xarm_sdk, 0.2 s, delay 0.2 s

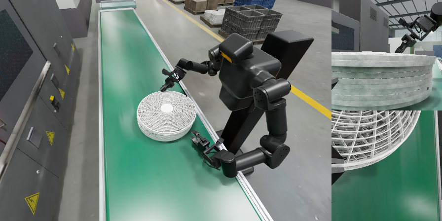R 376 -400 142, 69 -8 -72, -12 -99 0, 6. L 310 110 127, 31 -95 0, 0 0 -100, 61. Camera 655 615 973, -20 -66 -72, -95 30 0
right.set_servo_cartesian([376.1, -399.9, 141.6, -179.9, -44.3, -6.7])
right.set_gripper_position(47)
left.set_servo_cartesian([310.2, 110.2, 127.2, -89.9, -0.2, -161.8])
left.set_gripper_position(488)

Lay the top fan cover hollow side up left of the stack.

right.set_servo_cartesian([372.9, -388.3, 141.8, -179.8, -44.2, -6.8])
right.set_gripper_position(0)
left.set_servo_cartesian([312.8, 105.2, 127.3, -89.9, -0.2, -161.8])
left.set_gripper_position(481)
